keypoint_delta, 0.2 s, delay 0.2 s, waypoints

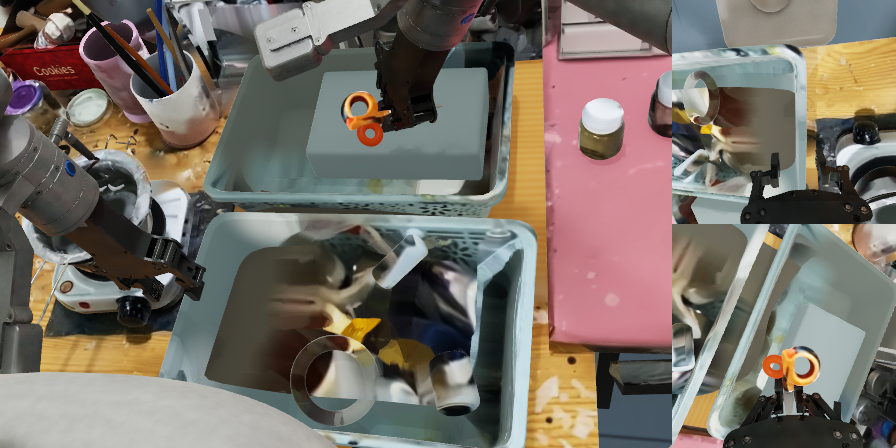R -80 571 486, -39 91 13, -28 -25 93, 11. L -296 587 335, 20 98 -4, -96 21 18, 40. Camera 688, -19 82 53, 97 23 0

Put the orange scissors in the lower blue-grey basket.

R436502524489495501487498477 L500500501504500499495502500
